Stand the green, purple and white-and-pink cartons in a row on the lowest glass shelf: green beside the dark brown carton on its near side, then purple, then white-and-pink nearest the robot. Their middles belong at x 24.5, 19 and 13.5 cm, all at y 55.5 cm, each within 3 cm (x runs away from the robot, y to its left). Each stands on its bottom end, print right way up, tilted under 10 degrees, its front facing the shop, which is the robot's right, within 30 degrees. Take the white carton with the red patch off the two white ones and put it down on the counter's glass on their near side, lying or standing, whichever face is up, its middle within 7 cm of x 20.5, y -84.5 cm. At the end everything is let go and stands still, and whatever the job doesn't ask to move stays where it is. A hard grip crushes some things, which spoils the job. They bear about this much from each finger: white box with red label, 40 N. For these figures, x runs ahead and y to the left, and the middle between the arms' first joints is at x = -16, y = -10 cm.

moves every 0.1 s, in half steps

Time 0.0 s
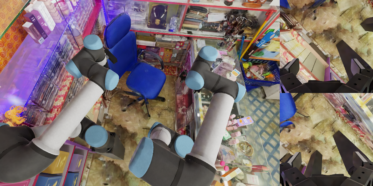C563 R575688356501600499566499425085 L450686371500600503566502425085

R511504504 L488492505502494499500
R525506508 L477486508503490497500
R559516518500502500500 L449456509511478493500
R584524526500506500500 L431434508518470489500
R617534534500514500500 L415400497528464484500
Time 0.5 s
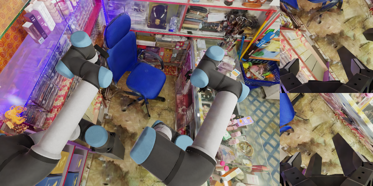C563 R587691360501600499565499424085 L440677372504599512577504436085

R631538538500520500500 L412384486533464481500
R640544541499528502500 L416368468539466483500
R640546541499532502500 L421368457538468485500
R640548541499538502500 L428370442540470487500
R640550541500540500500 L430374435540472487500
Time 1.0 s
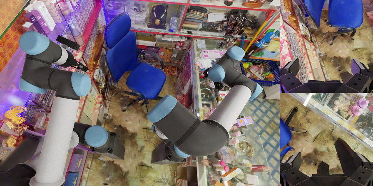C563 R619701370500600499544499410085 L422647364510590543591509460085

R638552542500540500500 L436378424539472489500
R636556542500540500500 L440380417538472491500
R634558539500540500500 L447384406536472492500
R634562539502540501500 L451388399538472493500
R633568539501538502500 L459392389537472495500
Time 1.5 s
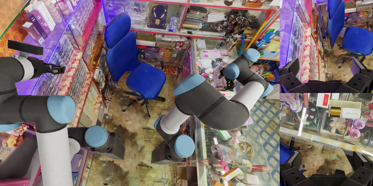C563 R651713380501600500514500401085 L409620343503572569598512484085

R631572538499534502500 L465396383537472497500
R627580537499526502500 L477402376536472498500
R623584536500520500500 L485408372535472500500
R604584530500512500500 L497422380531474501500
R587580524500506500500 L504432390527478502500
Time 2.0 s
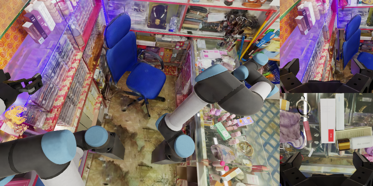C563 R680733389500600500497500400085 L405597313485549586599512511085

R556560515 L507456423518486501500
R537544509 L508470448514492502500
R514520502 L503490478506496500500
R506512500 L501496490
R501504498
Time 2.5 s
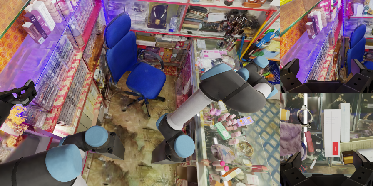C563 R684738390500600500496500400085 L406593307481543588598512515085

R501504498
hold
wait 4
R507504492499500502475
R513506485499500502475
R520532481500500500476
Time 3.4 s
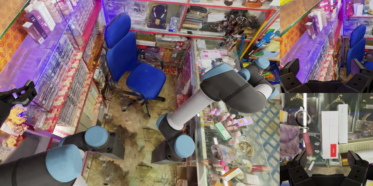C563 R686739388500600500496500400064 L406593307481544588598512516085

R520556481500500500492
R515588486
R507600492
R499596498
R498580499
